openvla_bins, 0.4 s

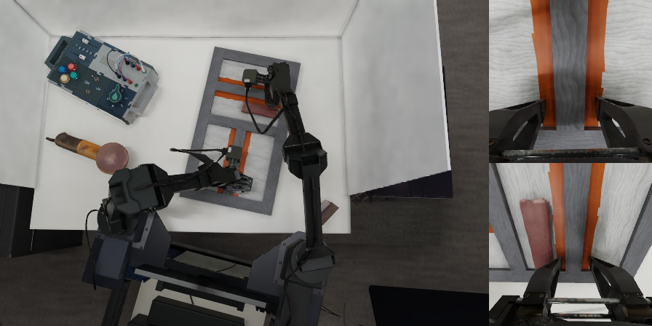R 106 -249 1223, -1 15 99, 19 -97 15, 50. L -51 74 1175, -2 16 99, 98 21 -2, 56. Camera 1202, 0 -16 -99

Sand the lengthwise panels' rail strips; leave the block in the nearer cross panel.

127 125 110 128 128 128 191 119 115 89 127 129 133 215
